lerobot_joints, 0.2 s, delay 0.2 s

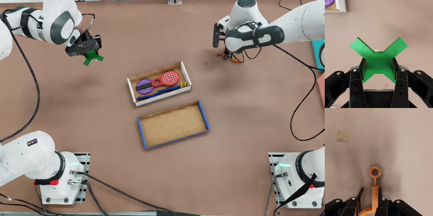R joints 10 39 14 -105 -14 141 -51, 583 -271 15, -3 1 -100, 99 -13 -3, 28. L joints 30 3 -45 -132 2 133 143, 495 389 189, -1 0 -100, -34 94 1, 50. Camera -65 22 1036, 33 4 -94, 1 -100 -4
{"right_j1.pos": 10.0, "right_j2.pos": 38.6, "right_j3.pos": 13.8, "right_j4.pos": -105.1, "right_j5.pos": -13.5, "right_j6.pos": 140.8, "right_j7.pos": -50.9, "right_grip.pos": 31, "left_j1.pos": 30.0, "left_j2.pos": 2.6, "left_j3.pos": -44.9, "left_j4.pos": -131.8, "left_j5.pos": 2.4, "left_j6.pos": 133.2, "left_j7.pos": 143.5, "left_grip.pos": 56}

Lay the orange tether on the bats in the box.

{"right_j1.pos": 11.2, "right_j2.pos": 38.7, "right_j3.pos": 12.3, "right_j4.pos": -104.9, "right_j5.pos": -13.7, "right_j6.pos": 142.2, "right_j7.pos": -50.3, "right_grip.pos": 31, "left_j1.pos": 30.0, "left_j2.pos": 2.6, "left_j3.pos": -44.9, "left_j4.pos": -131.8, "left_j5.pos": 2.4, "left_j6.pos": 133.2, "left_j7.pos": 143.5, "left_grip.pos": 11}
